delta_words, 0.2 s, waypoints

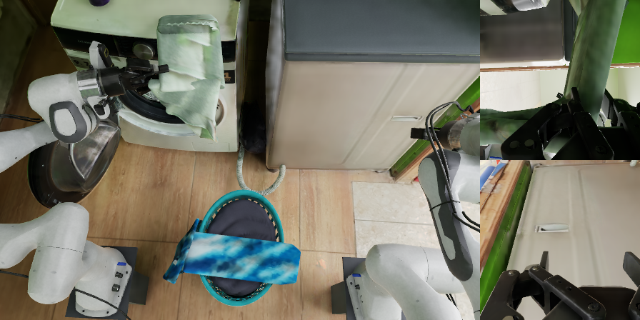R 521 882 474, 2 86 52, -100 -1 6, 88. L -206 791 614, 97 3 24, 4 -100 -3, 29. Camera 1693, 0 91 41, 100 0 0

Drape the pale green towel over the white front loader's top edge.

L right 13 down 16 near 22 tipnear 2 cw 1 close 29
